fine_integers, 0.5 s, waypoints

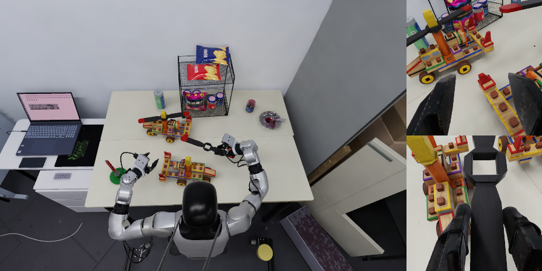R 359 -89 201, 21 79 -58, 94 -32 -10, 28. L 309 230 223, 83 -48 -30, -54 -82 -17, 49. Camera -157 8 1169, 53 -2 -85, -1 -100 2
35883,-8939,20117,-19516,-13227,-9187,2784,30872,23016,22278,22397,-8245,17185,4924

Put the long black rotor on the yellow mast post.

34008,-2041,23457,-18150,-15709,-8308,0,24622,22396,21329,21235,-6529,16663,4964
